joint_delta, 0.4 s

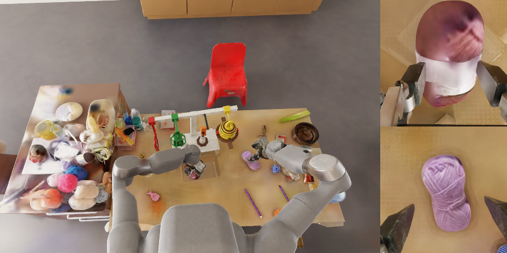R joints 35 37 -119 78 96 -21 -9, 498 -396 97, 23 12 -97, 48 -88 0, 83. L joints -6 -78 76 -72 6 17 61, 436 -5 54, -2 -1 -100, -72 69 1, 52. Camera 32 10 1451, 46 -1 -89, -4 -100 -1

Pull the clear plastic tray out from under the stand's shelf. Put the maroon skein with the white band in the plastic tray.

R500500500500500500500501 L509496500513503494495490
